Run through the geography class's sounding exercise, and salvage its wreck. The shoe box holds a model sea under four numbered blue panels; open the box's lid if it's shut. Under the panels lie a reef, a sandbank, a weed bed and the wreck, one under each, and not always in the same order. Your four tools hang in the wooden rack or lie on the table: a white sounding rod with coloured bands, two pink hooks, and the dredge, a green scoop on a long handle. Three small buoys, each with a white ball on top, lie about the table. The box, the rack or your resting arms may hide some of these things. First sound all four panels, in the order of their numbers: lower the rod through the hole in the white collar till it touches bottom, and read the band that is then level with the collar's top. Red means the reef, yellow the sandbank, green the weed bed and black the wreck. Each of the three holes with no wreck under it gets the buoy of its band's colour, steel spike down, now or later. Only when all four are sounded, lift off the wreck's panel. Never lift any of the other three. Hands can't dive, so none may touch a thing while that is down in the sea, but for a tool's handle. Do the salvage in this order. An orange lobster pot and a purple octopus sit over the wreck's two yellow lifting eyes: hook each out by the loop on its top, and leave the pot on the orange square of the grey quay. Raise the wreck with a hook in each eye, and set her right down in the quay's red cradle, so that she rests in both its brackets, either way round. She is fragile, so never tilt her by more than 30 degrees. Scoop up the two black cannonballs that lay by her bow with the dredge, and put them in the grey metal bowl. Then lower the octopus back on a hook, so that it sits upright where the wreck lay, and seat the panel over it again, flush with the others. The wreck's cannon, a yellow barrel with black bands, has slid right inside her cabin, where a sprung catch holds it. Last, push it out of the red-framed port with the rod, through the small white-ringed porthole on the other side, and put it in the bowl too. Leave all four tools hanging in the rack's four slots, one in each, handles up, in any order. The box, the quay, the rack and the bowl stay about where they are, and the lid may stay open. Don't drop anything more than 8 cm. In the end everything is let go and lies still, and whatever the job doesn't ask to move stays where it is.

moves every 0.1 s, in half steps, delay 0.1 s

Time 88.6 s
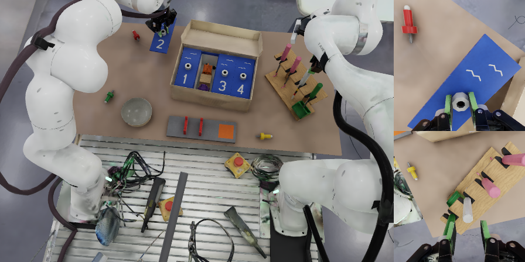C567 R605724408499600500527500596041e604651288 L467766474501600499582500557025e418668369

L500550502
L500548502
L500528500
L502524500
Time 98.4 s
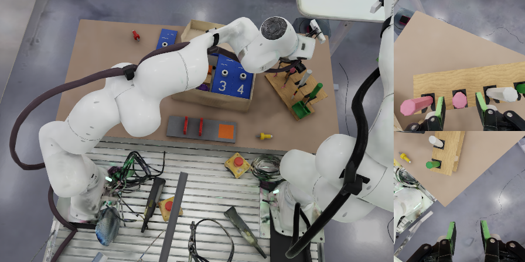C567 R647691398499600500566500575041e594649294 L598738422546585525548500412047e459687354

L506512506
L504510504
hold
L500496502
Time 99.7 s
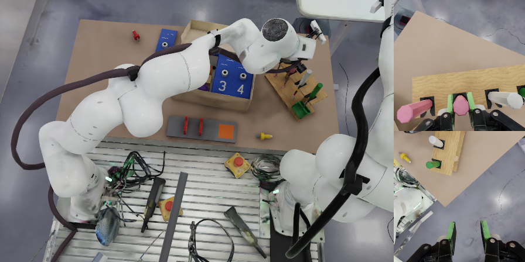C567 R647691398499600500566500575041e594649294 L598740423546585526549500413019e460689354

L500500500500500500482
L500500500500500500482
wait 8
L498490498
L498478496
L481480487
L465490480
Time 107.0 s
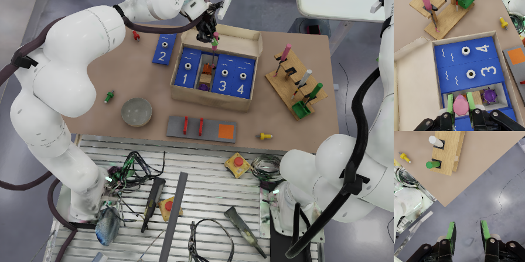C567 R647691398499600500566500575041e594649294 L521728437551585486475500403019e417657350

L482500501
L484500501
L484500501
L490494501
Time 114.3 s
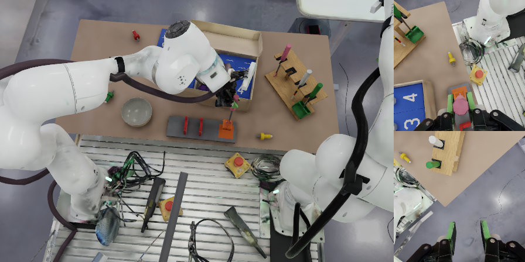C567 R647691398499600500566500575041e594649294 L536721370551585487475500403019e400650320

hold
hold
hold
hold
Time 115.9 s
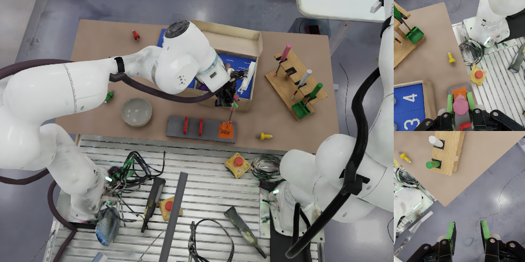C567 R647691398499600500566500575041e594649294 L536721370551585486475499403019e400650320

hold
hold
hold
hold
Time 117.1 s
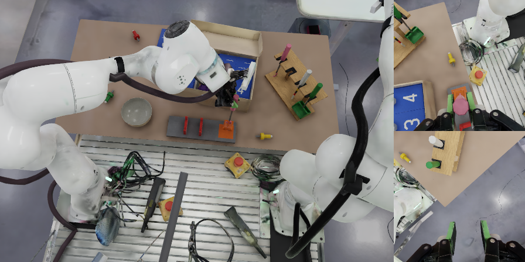C567 R647691398499600500566500575041e594649294 L536721370551585486475499403019e400650320

hold
L500518498
L498532498500498500490
L500532498
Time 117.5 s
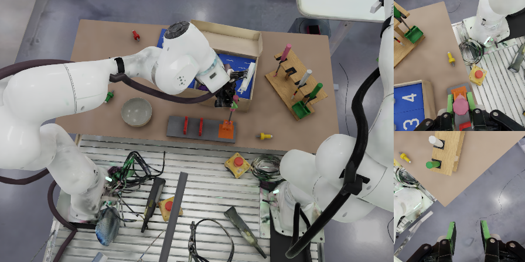C567 R647691398499600500566500575041e594649294 L536725370551585487476499403019e400650321

L502522500
L502516500
L502516500
L502514500
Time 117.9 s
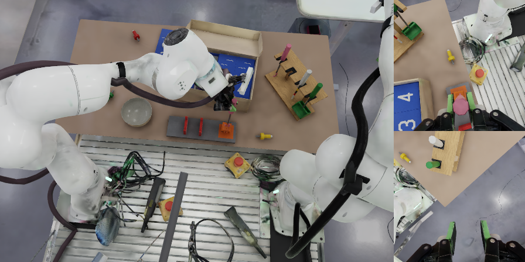C567 R647691398499600500566500575041e594649294 L536728370551585487476499403019e400650321

L504510498
L502512500
L504512500
L502514500
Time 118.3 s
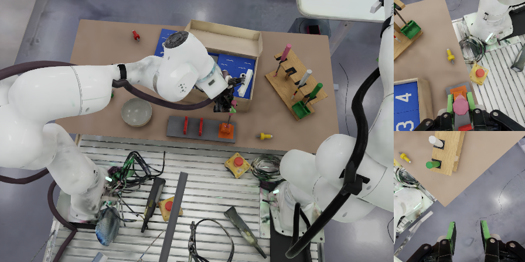C567 R647691398499600500566500575041e594649294 L536730370551585487476499403019e401650321

L502512500
L502508500
hold
hold
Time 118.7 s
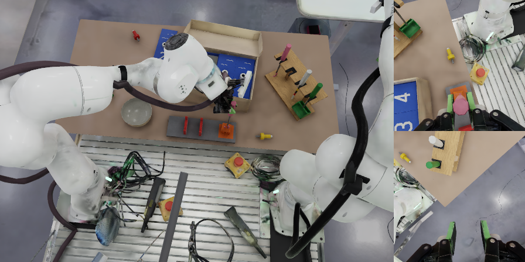C567 R647691398499600500566500575041e594649294 L536732370552585487476499403019e402650322

hold
L510500497
L518500497
L524500497
L522502499502498502490
L520502499
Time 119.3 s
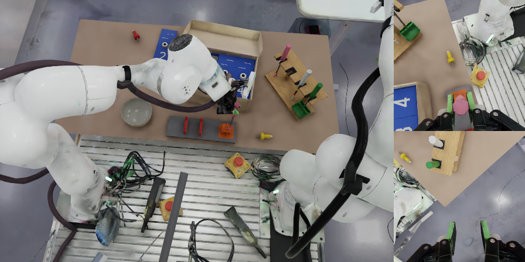C567 R647691398499600500566500575041e594649294 L540732369552585487476500403019e404650323

L520500497
L512488499
L506478502
L500470500
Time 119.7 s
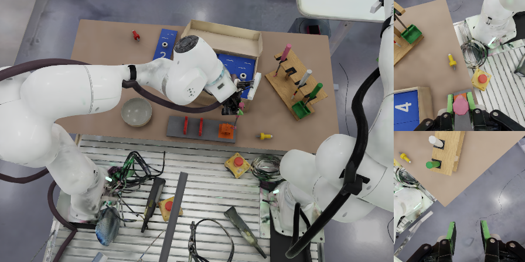C567 R647691398499600500566500575041e594649294 L543730368552585488477500403019e405651324

L498470500
L498458502
L498444502
L498462502
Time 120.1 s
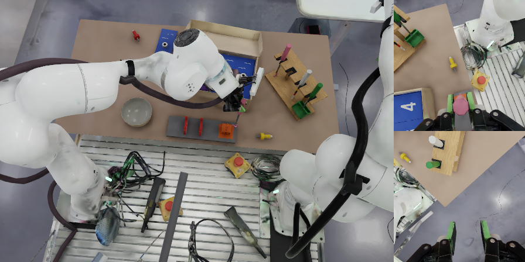C567 R647691398499600500566500575041e594649294 L543721368552585488477500403019e404650323

L496490500
L498508502
hold
hold
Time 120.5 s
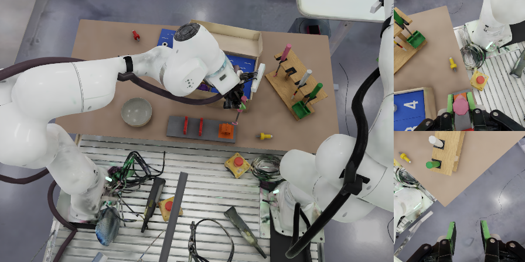C567 R647691398499600500566500575041e594649294 L543720368551585488477500403019e403650323

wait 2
Le502500502
L498500504498496502490e500500502
L494500508498492504490e500500502
L493500512498490506490e500500502
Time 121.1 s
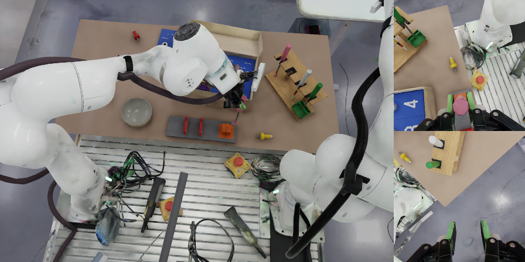C567 R647691398499600500566500575041e594649294 L542720369550586489479499402019e403650323

L491498515498486508490e500500502
L489496519496482508490e500500504
L487496523497478510490e498500504
L485498525499474510490e498500504
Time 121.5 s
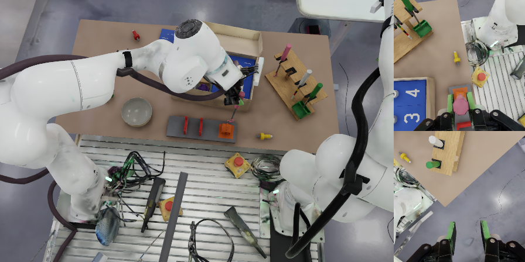C567 R647691398499600500566500575041e594649294 L539719374546589494495496400019e403650323

L483496529499472510490e498500504
L482496533499470510490e498500504
L478494537499466510490e498500504
L478492537501464510490e496500504
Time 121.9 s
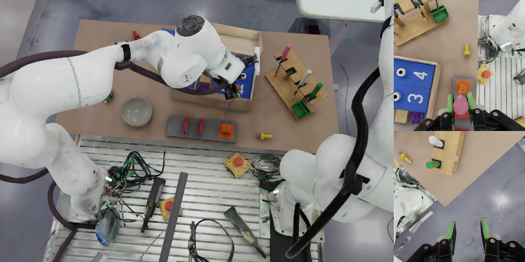C567 R647691398499600500566500575041e594649294 L536719380541591502516495401019e403650324

L476492539501462510490e496500504
L474490543502460508490e496500504
L472488548504458508490e496500504
L472488546504458506490e496500504
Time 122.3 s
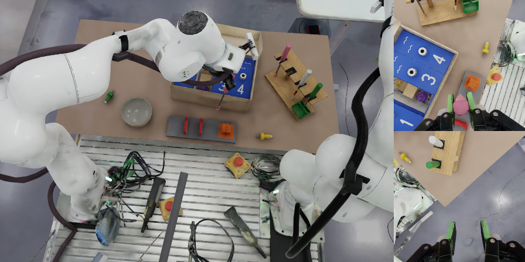C567 R647691398499600500566500575041e594649294 L530716390532594515548498412019e402650325

L470486548504456504490e496500504
L473484550506456502490e496500504
L473484550508458502490e496500504
L472482548508458500490e496500504
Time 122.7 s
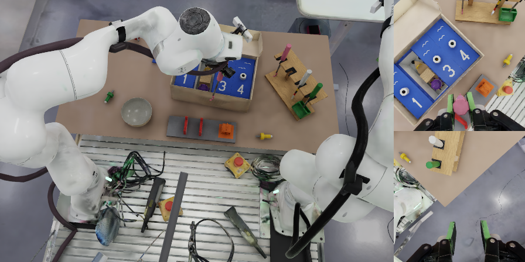C567 R647691398499600500566500575041e594649294 L523713401524593528573502432019e401650326

L472480548510458497490e496500504
L474480545510462495490e496500504
L474480543510464495490e496500504
L474480541510466495490e496500504
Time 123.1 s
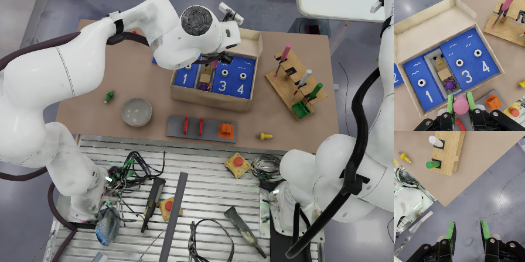C567 R647691398499600500566500575041e594649294 L518709410518590539588503453019e401650326

L478480537510468493490e498500504
L482482531510472493490e498500502
L482486531508476496490e498500502
L483486525508480496490e498500502
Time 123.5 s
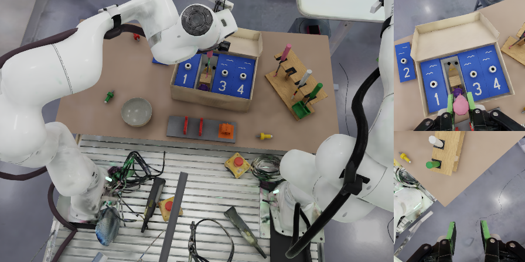C567 R647691398499600500566500575041e594649294 L513705418512586549597501475019e400650327

L489488519506484496490e498500502
L493492512504488496490e498500502
L496494506502494498490e498500502
L498498504e498500500
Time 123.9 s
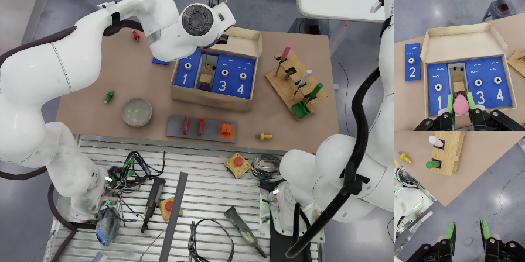C567 R647691398499600500566500575041e594649294 L512703420510585552598499482019e400650327

hold
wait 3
L502514498
L502522498
L502526500
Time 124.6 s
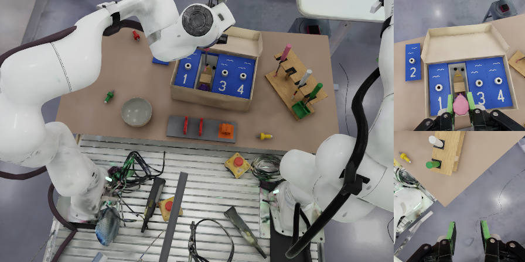C567 R647691398499600500566500575041e594649294 L512706420510585552598500482019e400650327

L500518502
L500514500
L500514500
L502514500
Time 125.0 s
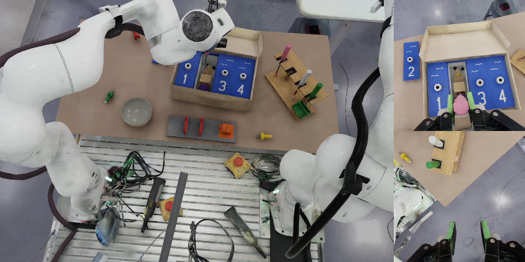C567 R647691398499600500566500575041e594649294 L512709420510585552598499482019e400650327

L502514500
L502510500
L500504502
hold
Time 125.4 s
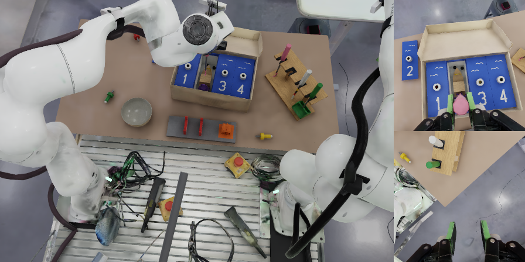C567 R647691398499600500566500575041e594649294 L512711420510585552598499482019e401650327

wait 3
L500520500
L500540502
L500556502502498500490
L500552504
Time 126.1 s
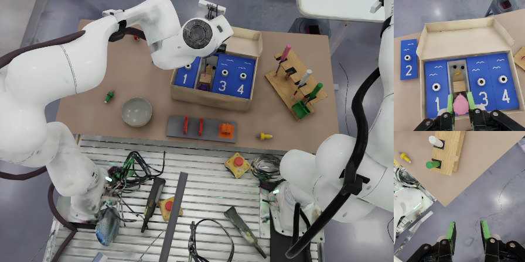C567 R647691398499600500566500575041e594649294 L512718420510585552598500482019e401650328

L500540500
L500536500
L500534502
L500534500
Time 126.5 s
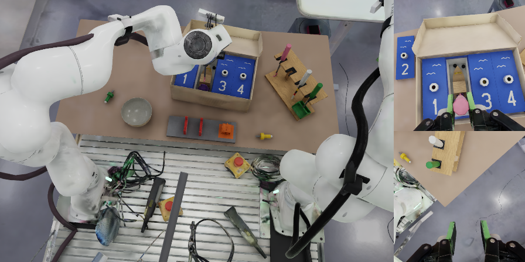C567 R647691398499600500566500575041e594649294 L512727420509585553598500483019e403651329

L500518500
L500504500
L500498494
L497500488
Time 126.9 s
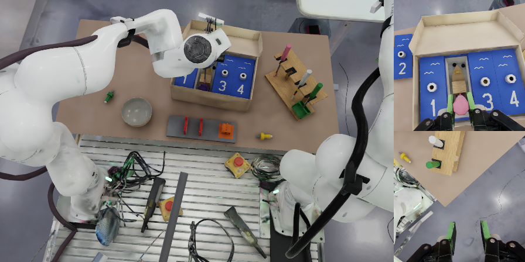C567 R647691398499600500566500575041e594649294 L512728420510584553598500482019e403651329

L495500482
L495498482
L495500482
L497502484
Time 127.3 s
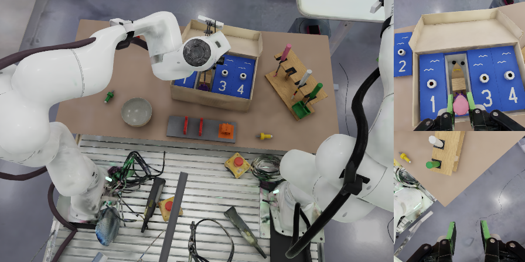C567 R647691398499600500566500575041e594649294 L512728417510584553598500482019e402650328

L497494490
L498484494
L498476496
L498474496
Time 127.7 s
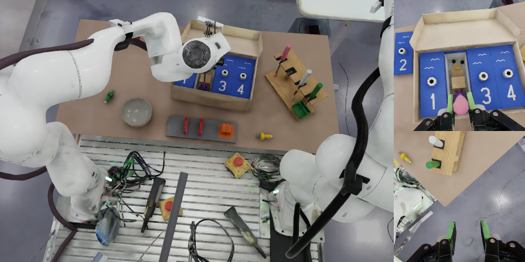C567 R647691398499600500566500575041e594649294 L511726416510584553598499483019e400650327

L500456498
L500438498
L500426496
L498432496
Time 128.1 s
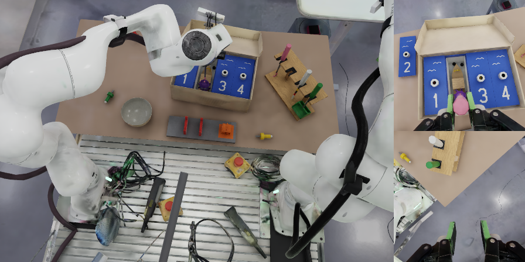C567 R647691398499600500566500575041e594649294 L511712416510584553598499483019e399650326

L500434498
L500432498
L500430496
L498432496
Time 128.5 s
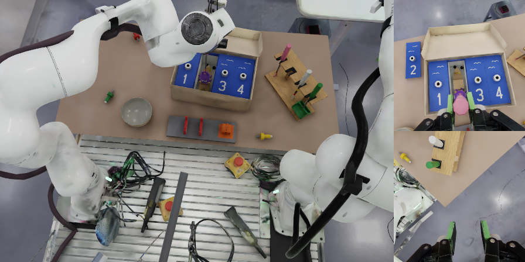C567 R647691398499600500566500575041e594649294 L511700416510584553598499483019e398650325

L500462498
L500490498
L502510498
L502504498
